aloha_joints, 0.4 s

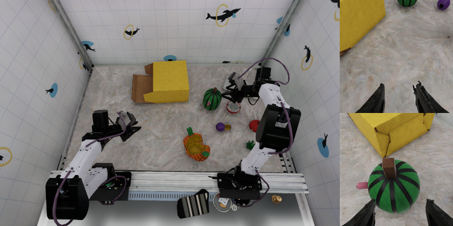R joints -11 103 76 -41 -51 -58, 414 -266 162, 41 70 -58, 84 -54 -5, 53. L joints -1 54 23 -17 48 37, 233 180 131, 46 -74 -50, -84 -54 1, 32. Camera -165 -14 946, 50 4 -87, 2 -100 -3
[-0.014, 0.945, 0.407, -0.290, 0.833, 0.653, 0.35, -0.194, 1.794, 1.332, -0.709, -0.884, -1.006, 0.58]

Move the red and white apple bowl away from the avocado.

[-0.014, 0.945, 0.407, -0.290, 0.833, 0.653, 0.35, -0.223, 1.817, 1.405, -0.901, -0.559, -1.051, 0.80]
